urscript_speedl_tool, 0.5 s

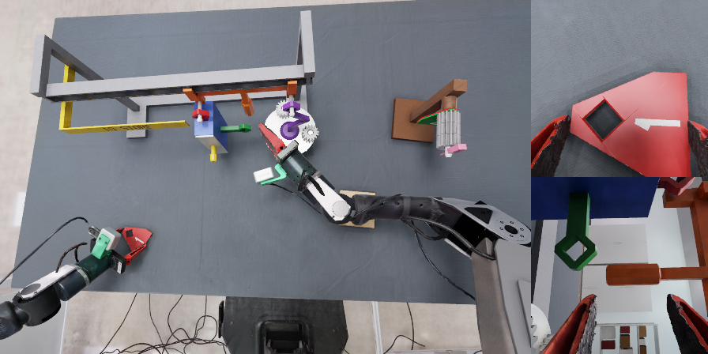R -35 539 183, -66 0 75, 1 -100 1, 45. L -435 702 -73, 30 83 47, 86 -2 -50, 79. Camera 717, -7 99 15, 100 7 0

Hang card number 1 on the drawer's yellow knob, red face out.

speedl(in_tool([0.000, 0.000, 0.000, 0.00, 0.00, 0.00]), a=5) # right
rq_move(135) # right
speedl(in_tool([0.041, 0.004, -0.061, 0.01, 0.00, 0.00]), a=5) # left
rq_move(90) # left
